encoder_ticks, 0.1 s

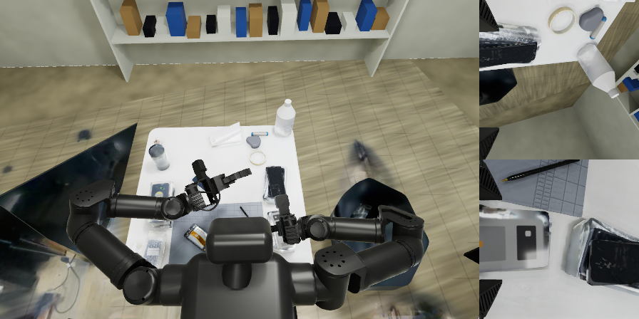R joints -64 -72 100 -144 -113 12 -67, 301 -180 48, 38 6 -92, 17 -99 0, 95. L joints 79 126 58 -138 142 -28 17, 449 -33 241, 53 -72 -44, -15 -59 79, 108. Camera -138 -15 1227, 56 0 -83, -2 -100 -2
1322,1228,3184,408,759,2183,1287,95,2951,3477,2703,482,3662,1734,2244,108

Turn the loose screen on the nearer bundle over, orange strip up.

1312,1222,3177,398,743,2188,1281,108,2951,3477,2703,482,3662,1734,2244,107
